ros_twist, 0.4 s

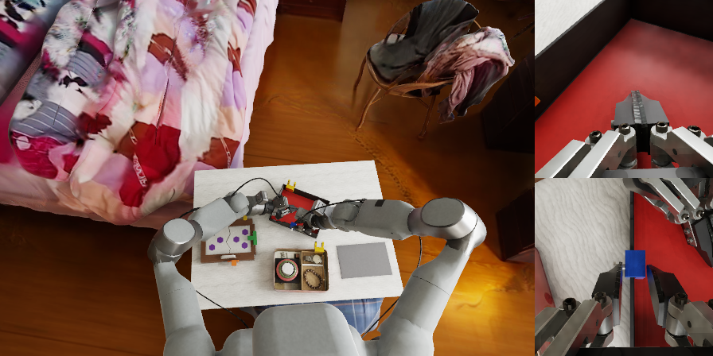R 476 -80 81, 21 46 -86, 90 -44 -2, 23. L 557 -99 42, 11 -80 -59, -99 -12 -1, 0. Camera 49 49 1391, 44 -2 -90, -6 -100 -1

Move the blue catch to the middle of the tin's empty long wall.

right_twist: {linear: {x: 0.001, y: 0.000, z: -0.002}, angular: {x: 0.00, y: 0.02, z: 0.00}}
right_gripper: {position: 0.000}
left_twist: {linear: {x: 0.000, y: 0.000, z: 0.000}, angular: {x: 0.00, y: 0.00, z: 0.00}}
left_gripper: {position: 0.000}
